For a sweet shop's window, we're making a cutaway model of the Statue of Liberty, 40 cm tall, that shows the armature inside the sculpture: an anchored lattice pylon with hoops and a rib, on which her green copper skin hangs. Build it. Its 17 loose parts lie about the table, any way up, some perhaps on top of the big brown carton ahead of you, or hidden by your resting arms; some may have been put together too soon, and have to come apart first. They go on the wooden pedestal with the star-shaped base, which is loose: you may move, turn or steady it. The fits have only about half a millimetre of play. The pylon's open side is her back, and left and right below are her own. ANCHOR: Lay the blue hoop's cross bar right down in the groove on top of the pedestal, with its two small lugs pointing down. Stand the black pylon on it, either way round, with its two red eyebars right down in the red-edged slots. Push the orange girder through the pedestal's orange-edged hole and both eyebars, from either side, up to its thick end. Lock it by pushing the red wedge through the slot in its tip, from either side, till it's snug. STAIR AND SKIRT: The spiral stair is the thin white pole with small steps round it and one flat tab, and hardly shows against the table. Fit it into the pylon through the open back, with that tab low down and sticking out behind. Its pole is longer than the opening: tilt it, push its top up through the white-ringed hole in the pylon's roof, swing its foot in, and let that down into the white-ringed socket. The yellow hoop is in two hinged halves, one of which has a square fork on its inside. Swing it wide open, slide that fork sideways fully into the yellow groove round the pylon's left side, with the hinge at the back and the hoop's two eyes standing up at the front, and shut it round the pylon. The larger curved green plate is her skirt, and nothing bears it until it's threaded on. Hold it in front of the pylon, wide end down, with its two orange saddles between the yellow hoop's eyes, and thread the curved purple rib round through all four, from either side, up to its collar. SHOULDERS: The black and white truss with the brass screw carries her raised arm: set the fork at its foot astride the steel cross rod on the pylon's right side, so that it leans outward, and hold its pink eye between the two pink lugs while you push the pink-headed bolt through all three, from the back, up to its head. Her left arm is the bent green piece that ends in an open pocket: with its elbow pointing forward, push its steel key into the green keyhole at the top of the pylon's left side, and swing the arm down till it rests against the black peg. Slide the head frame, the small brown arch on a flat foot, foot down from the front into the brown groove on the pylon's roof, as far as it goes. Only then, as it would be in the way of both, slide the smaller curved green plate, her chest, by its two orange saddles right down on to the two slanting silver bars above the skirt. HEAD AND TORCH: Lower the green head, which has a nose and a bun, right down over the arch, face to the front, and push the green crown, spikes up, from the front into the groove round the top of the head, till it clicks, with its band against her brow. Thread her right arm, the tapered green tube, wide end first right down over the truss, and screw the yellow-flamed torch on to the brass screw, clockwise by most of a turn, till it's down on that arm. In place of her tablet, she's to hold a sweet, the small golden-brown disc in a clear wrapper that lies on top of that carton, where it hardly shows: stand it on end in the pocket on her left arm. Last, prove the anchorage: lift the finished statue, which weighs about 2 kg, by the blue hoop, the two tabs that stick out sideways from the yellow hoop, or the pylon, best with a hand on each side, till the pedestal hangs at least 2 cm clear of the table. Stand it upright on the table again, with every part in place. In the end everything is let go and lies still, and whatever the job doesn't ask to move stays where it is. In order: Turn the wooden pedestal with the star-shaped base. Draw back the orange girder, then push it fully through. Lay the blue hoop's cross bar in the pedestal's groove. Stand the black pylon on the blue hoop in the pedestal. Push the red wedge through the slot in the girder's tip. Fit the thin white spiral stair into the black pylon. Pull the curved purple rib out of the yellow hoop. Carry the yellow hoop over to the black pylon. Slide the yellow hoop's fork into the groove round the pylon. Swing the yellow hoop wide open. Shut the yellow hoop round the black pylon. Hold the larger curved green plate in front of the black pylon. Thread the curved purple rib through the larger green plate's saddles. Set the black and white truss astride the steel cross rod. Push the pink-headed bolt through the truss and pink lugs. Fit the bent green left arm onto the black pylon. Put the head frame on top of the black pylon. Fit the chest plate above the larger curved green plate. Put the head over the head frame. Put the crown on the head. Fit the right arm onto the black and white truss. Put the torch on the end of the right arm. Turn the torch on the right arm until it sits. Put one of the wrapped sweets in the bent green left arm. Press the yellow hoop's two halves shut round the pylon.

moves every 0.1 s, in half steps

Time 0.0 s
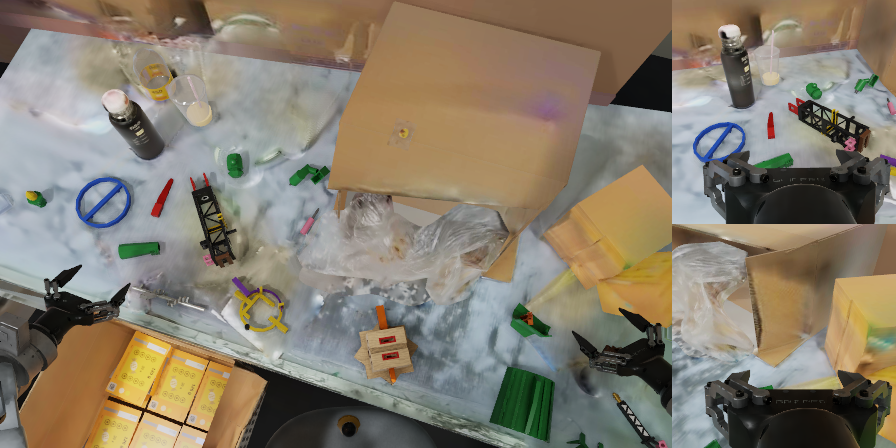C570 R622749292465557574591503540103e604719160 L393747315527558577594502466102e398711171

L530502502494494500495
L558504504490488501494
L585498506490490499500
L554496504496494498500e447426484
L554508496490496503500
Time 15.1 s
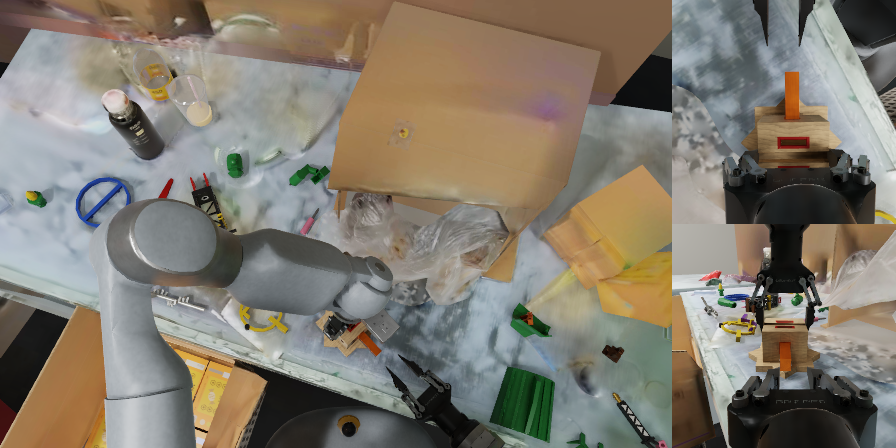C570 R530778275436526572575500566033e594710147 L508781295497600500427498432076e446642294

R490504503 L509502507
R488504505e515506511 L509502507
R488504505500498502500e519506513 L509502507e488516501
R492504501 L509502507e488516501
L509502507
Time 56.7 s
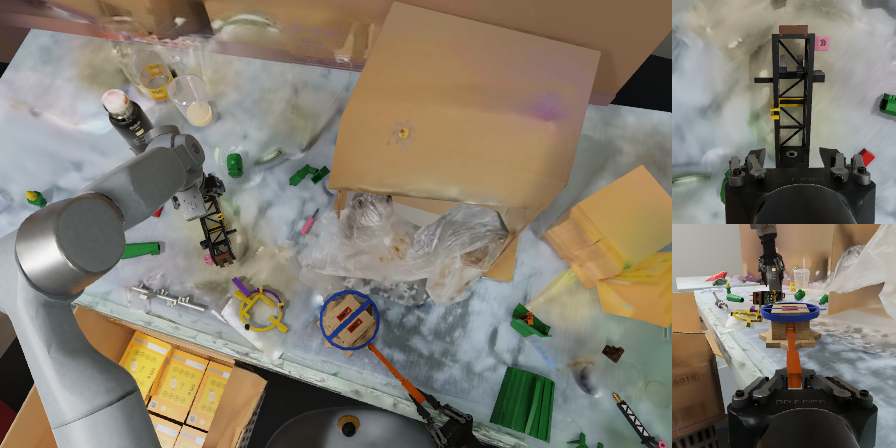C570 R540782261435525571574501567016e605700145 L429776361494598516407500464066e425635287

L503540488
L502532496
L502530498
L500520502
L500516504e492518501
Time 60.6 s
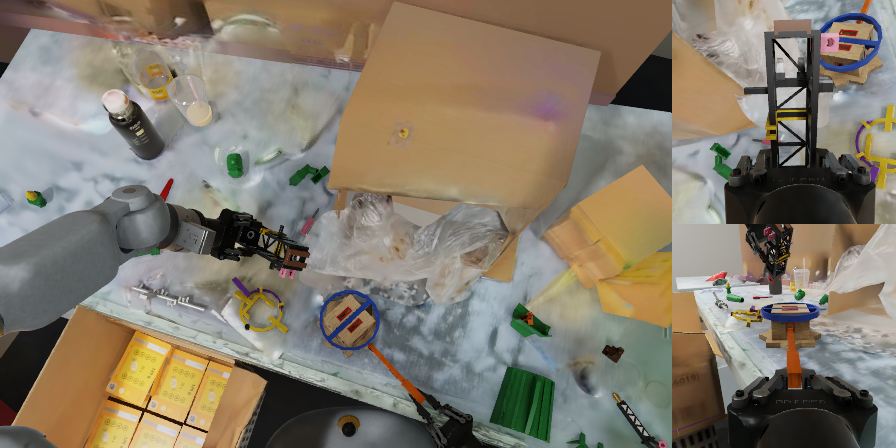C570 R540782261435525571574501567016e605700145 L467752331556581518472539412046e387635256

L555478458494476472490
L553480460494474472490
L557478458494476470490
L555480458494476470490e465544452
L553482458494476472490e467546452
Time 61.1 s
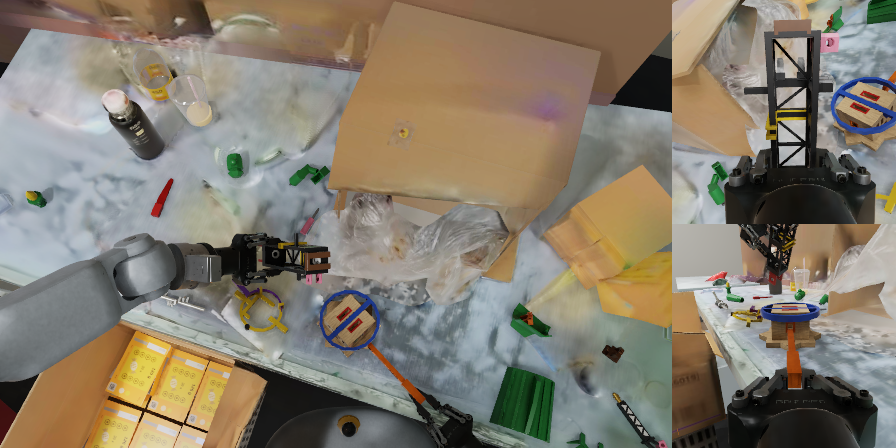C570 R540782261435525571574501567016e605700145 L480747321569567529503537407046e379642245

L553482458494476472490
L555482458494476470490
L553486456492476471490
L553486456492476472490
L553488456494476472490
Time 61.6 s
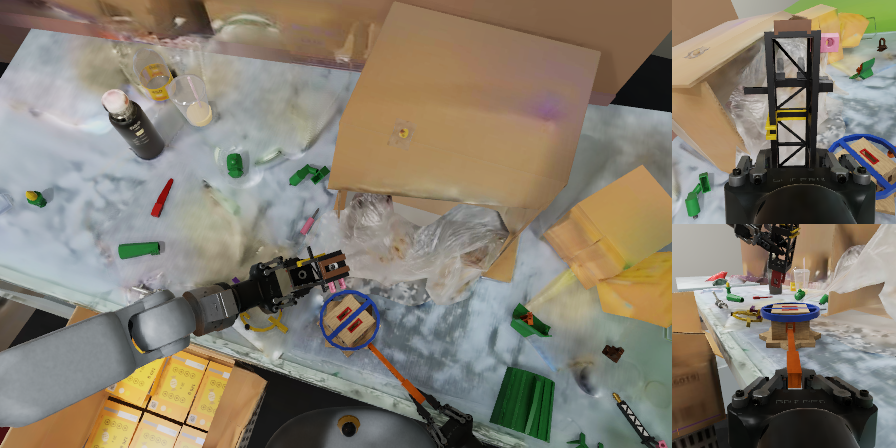C570 R540782261435525571574501567016e605700145 L493744312575551543533528410046e375651240

L553490454494476470490e496540494
L551494454492476471490e500542506
L551494458492476471490
L551496458494478472490
L543498463494482476490
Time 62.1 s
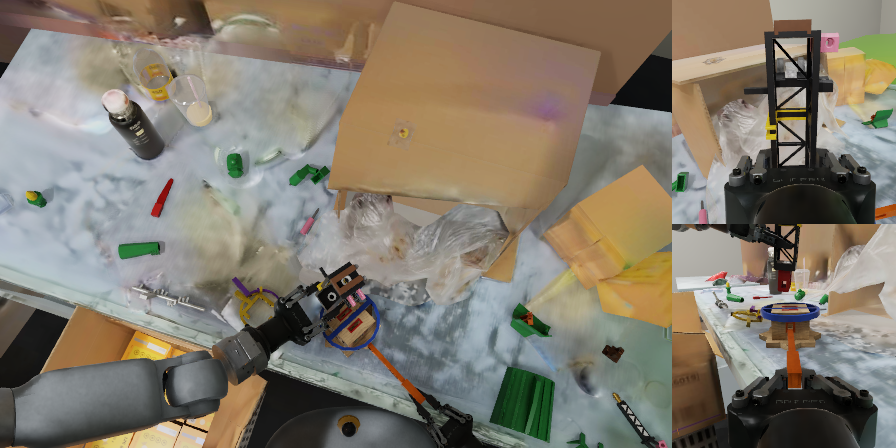C570 R540782261435525571574501567016e605700145 L505743303574534558557512419046e377660245

L534498470495486482490
L523506482497490488490
L517514487497494492490e511534517
L509516491498494494490e509532509
L506512496500494494490
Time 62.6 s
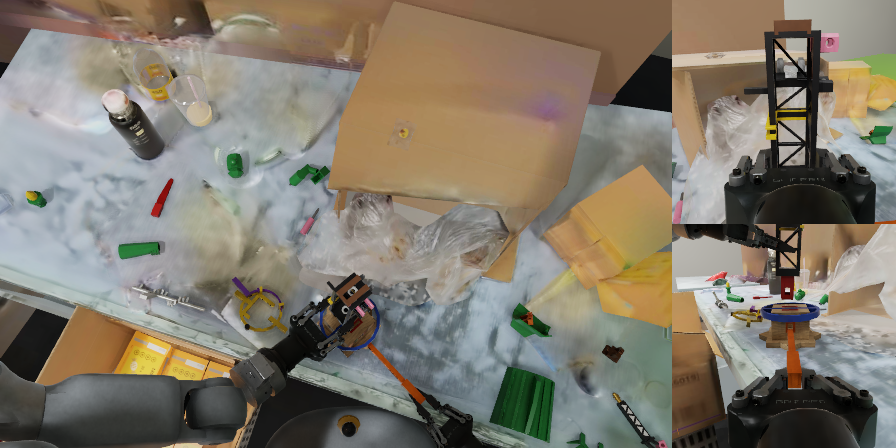C570 R540782261435525571574501567016e605700145 L510745298572530562564504423046e381668251

L508510497500496494490
L506512498
L506510498500496496490
L506508498500494496490
L504504498
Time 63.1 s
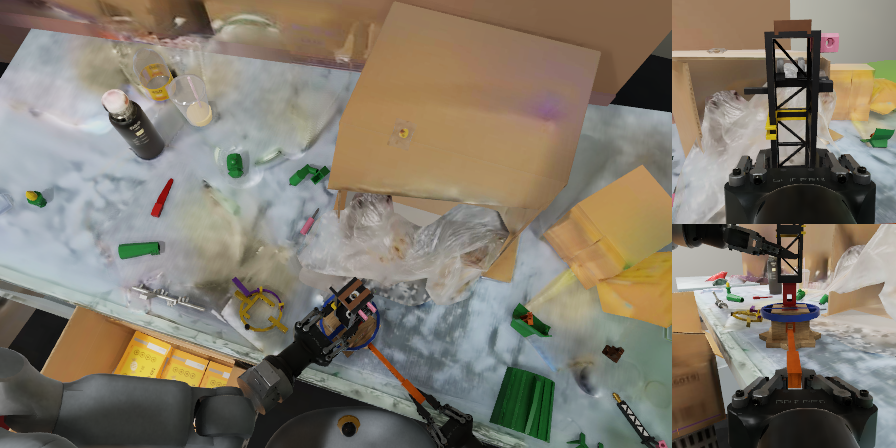C570 R540782261435525571574501567016e605700145 L511748297571528564567501426046e383673254

hold
L498498504
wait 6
L500502500
L502504500
L502506500
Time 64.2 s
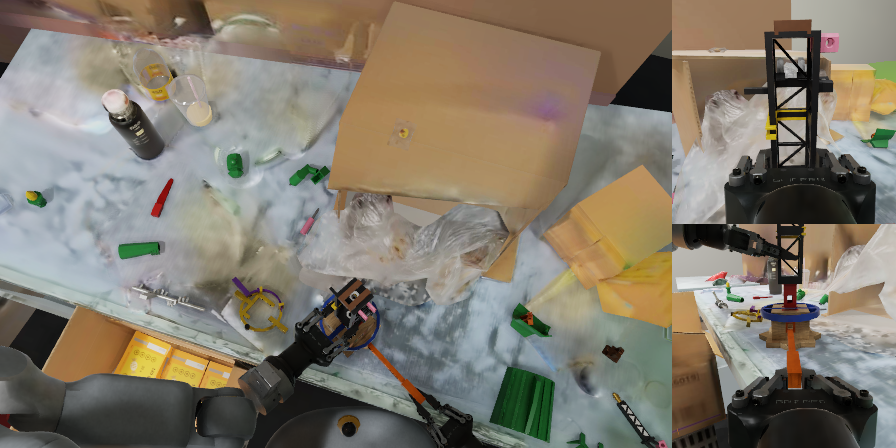C570 R540782261435525571574501567016e605700145 L512749297571528565567501426046e384673254

L500506500
L500506500
L500506500
L500504500
L500504500
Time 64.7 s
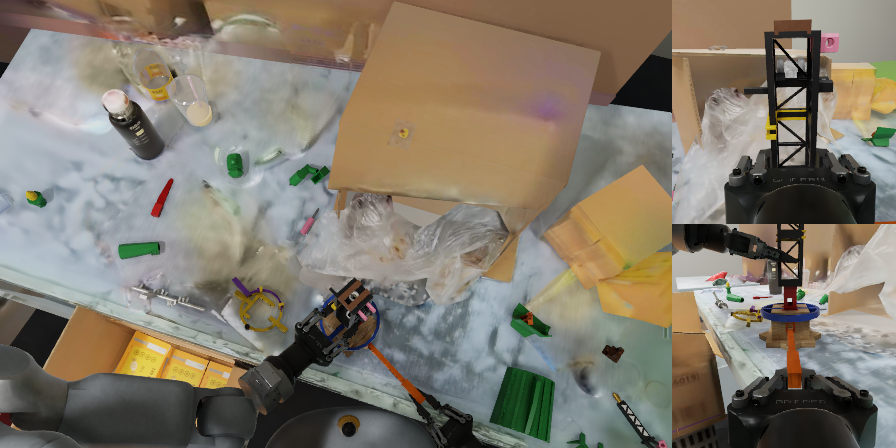C570 R540782261435525571574501567016e605700145 L511750298571528565567501426046e384674255

L502504498
L502506498
L500506500
L500504500
L502504500
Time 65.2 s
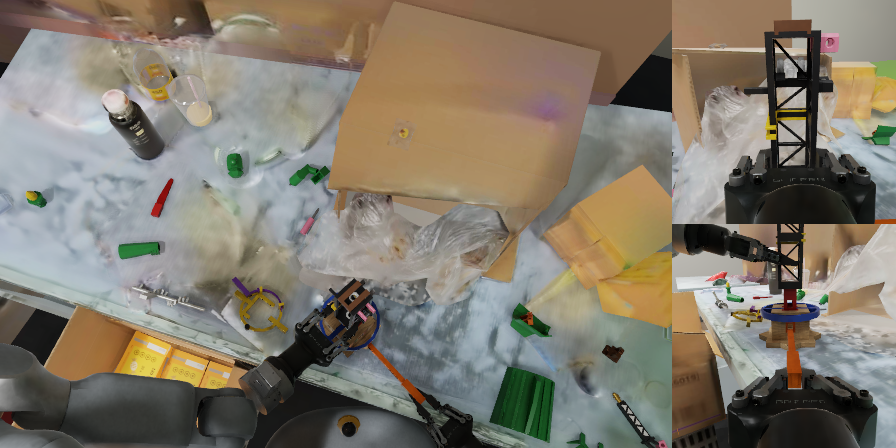C570 R540782261435525571574501567016e605700145 L511751298571528565567501426046e384675255

L502504498
L500510500
L500514498
L500514498
L500512500
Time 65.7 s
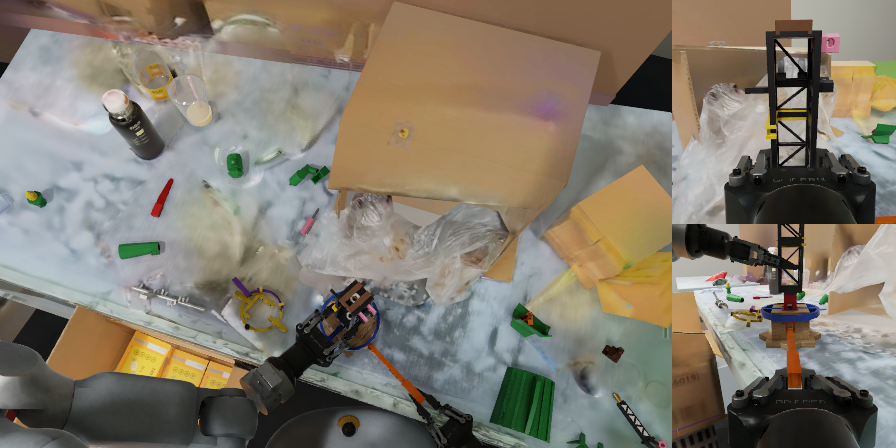C570 R540782261435525571574501567016e605700145 L512753297571527565567501426046e385676256

L500516500e500514494
L500512498e497512490
L500512498
L500514498
L500512498
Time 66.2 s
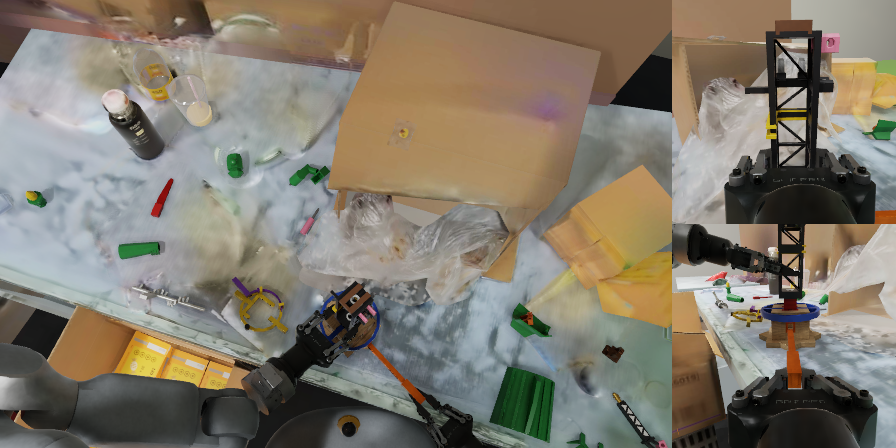C570 R540782261435525571574501567016e605700145 L512756298571527565567501426046e385679255

L500512498
L500516498
L500512498
L500512498
L500516498
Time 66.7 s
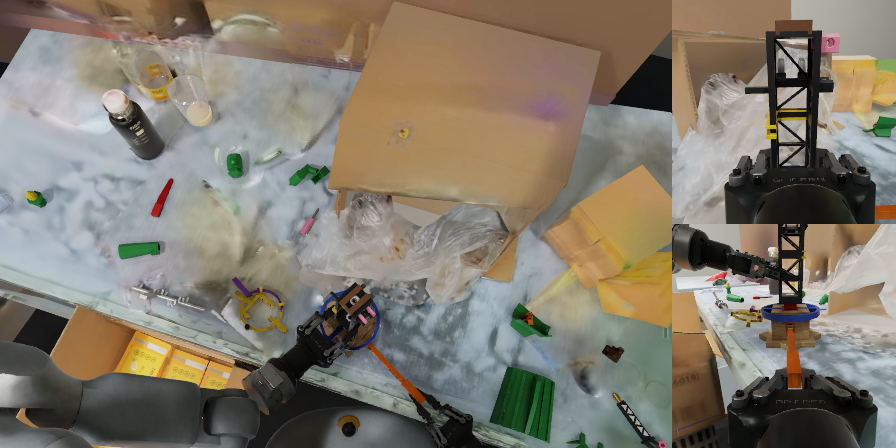C570 R540782261435525571574501567016e605700145 L512758298571527565567501426046e386680256

L500512498e497512490
L500512498e495512488
L500500500
L500500500
hold
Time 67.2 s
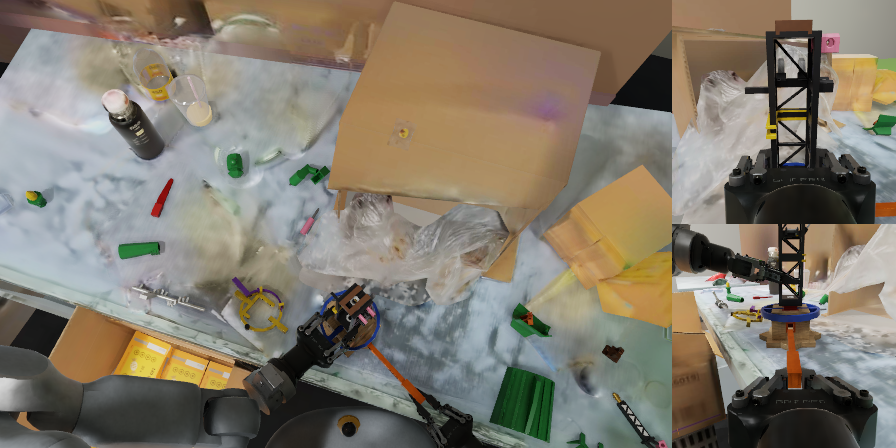C570 R540782261435525571574501567016e605700145 L512759298571527565567501426046e386681255

hold
hold
L500502498500500498490
L498504498500500496490
L498508498
L500510498
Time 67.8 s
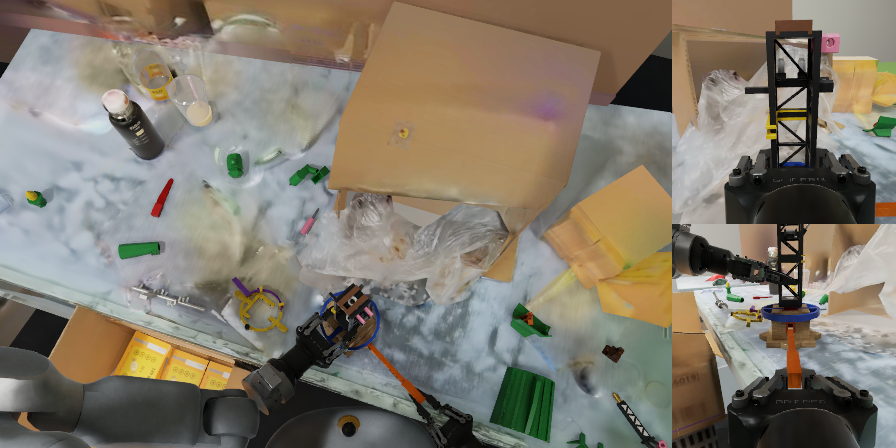C570 R540782261435525571574501567016e605700145 L511760298571526565567500426046e386682254

L500508498
L500508498e497512490
L500508498e497514488
L500506498
L500506498
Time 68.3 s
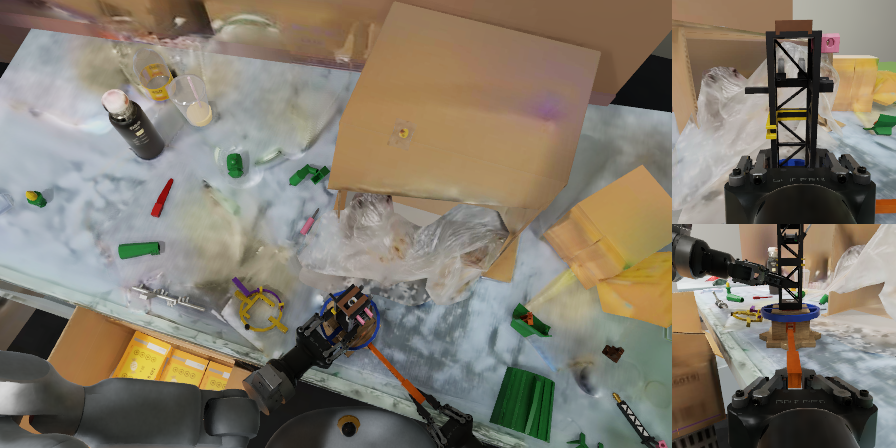C570 R540782261435525571574501567016e605700145 L511761298571526565567500426046e386684253

L500506498
L500506498
L500504498
hold
hold
L502502498500500500514
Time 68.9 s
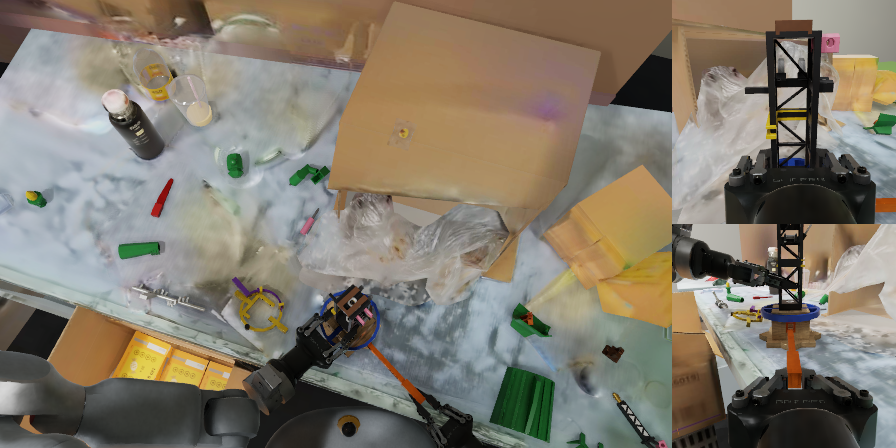C570 R540782261435525571574501567016e605700145 L511762298571526565567500426046e386684253

L502502500500500500509
L500502500500500500507
hold
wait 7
L478494479
L457486461
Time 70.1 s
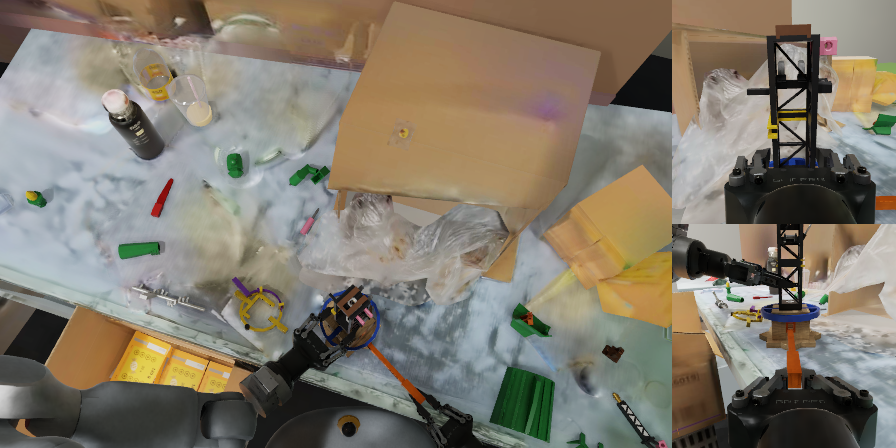C570 R540782261435525571574501567016e605700145 L508761295571525565567501426054e384682250

L450488449
L460492445494506504500e459466429
L464500438489512511500e456456419
L480510449485516515500
L499516460483520517500
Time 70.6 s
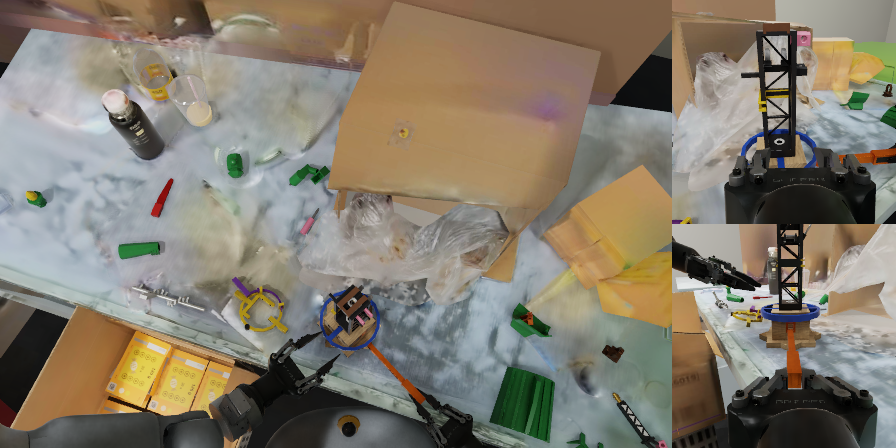C570 R540782261435525571574501567016e604700145 L500762281575538555560500420054e375673235

Re488502495 L505518464483522519500
Re486502495 L503522464483520521500
L505520464483520519500
L507520463483522519500
L506522466483522521500
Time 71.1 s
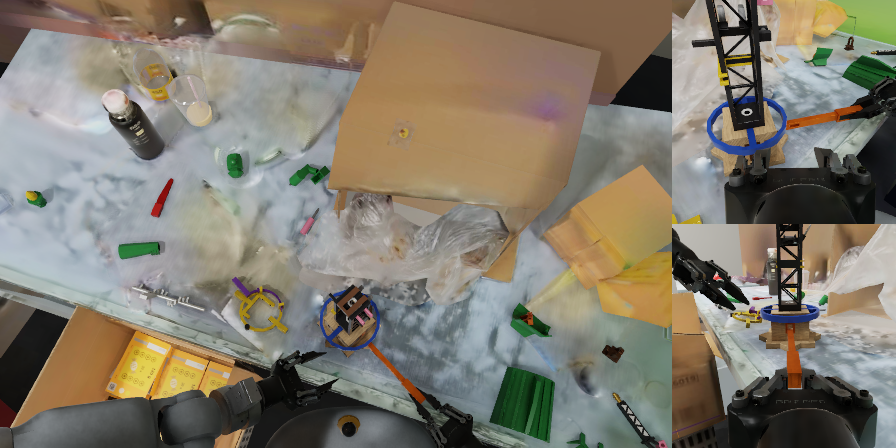C570 R540782261435525572574501567016e603700144 L500770271573560532543496410054e374668234

L508520465483522519500
L510518465483522519500e508504526
L508522465483522519500e512508533
R495500508 L508518467485520517500
R489500515 L504516474489518515500
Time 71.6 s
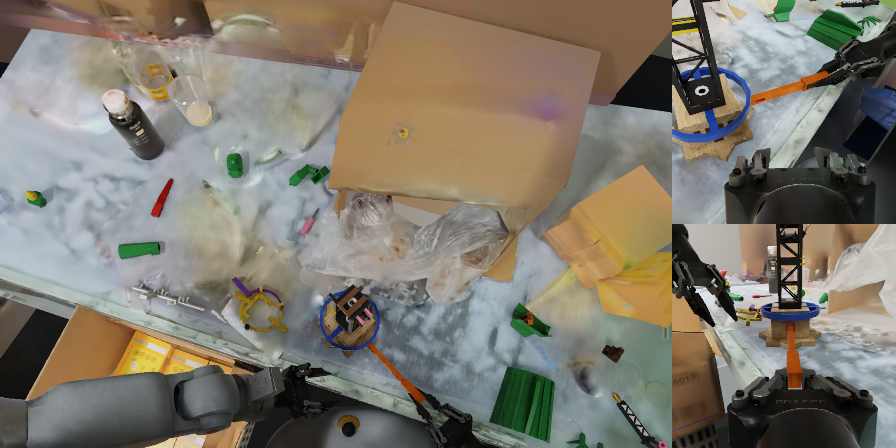C570 R540782261435526571574502567016e603700144 L501776261565575508526488404054e377669242

R485496519502502500490e480514499 L503512482491514513500
R491494513e482510497 L501508492494508506500
R497494508 L504506494496506504500
R500496506 L501508492494506506500
R500496504 L501506490494506506500
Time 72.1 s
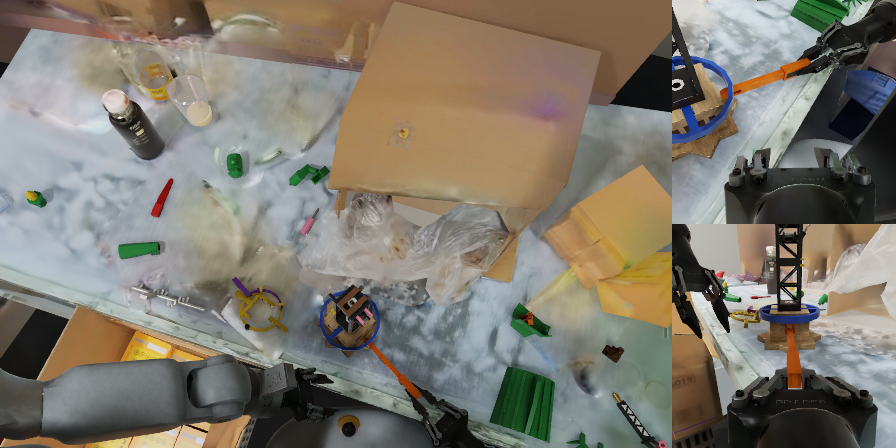C570 R538782263435525572575501566016e600702144 L502778258560580499520483403054e380669249

L500506494496506506500
L501506492496506506500
L502504494496506504500
L502504494496506504500
L500504498496504504500e516486529
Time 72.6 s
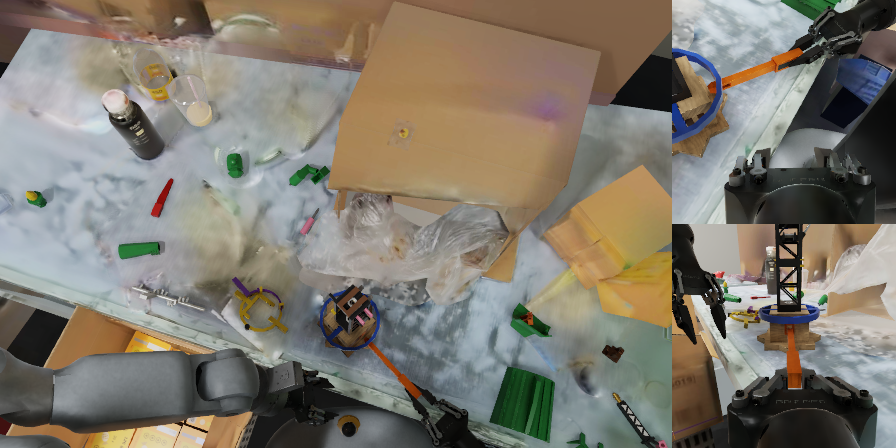C570 R538782263435525572575501567016e600702144 L502780255557582493516481403054e382669253

Le512486521
hold
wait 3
R496500502
R492500505
R492500505
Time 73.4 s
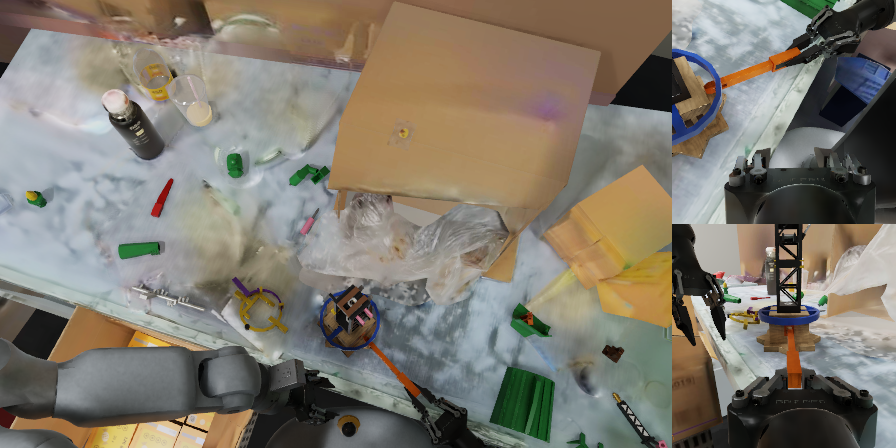C570 R538782264435525572575501567016e600703144 L502780256556582492516480403054e383668256

R494500500
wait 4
R498502500
R496502502
R496502504
R498500504
